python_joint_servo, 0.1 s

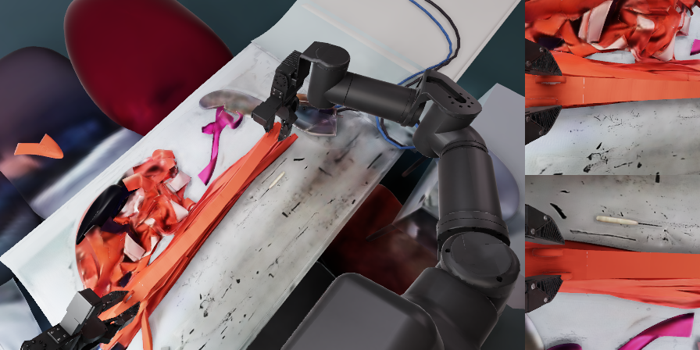R joints 117 -121 -115 -86 3 12 84, 505 -319 113, -3 17 -98, 98 20 1, 36. L joints 50 104 33 -115 45 21 -44, 397 273 117, 10 -49 -86, -98 -18 -1, 36. Camera 187 19 917, 28 -25 -93, -68 -74 0
right.servo_j([2.034, -2.112, -2.014, -1.496, 0.055, 0.206, 1.473])
right.gripper.move(0.036)
left.servo_j([0.879, 1.809, 0.573, -2.000, 0.788, 0.363, -0.765])
left.gripper.move(0.036)

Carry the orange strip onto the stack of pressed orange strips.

right.servo_j([2.033, -2.130, -2.008, -1.476, 0.060, 0.210, 1.465])
right.gripper.move(0.023)
left.servo_j([0.916, 1.842, 0.579, -1.953, 0.801, 0.315, -0.758])
left.gripper.move(0.023)
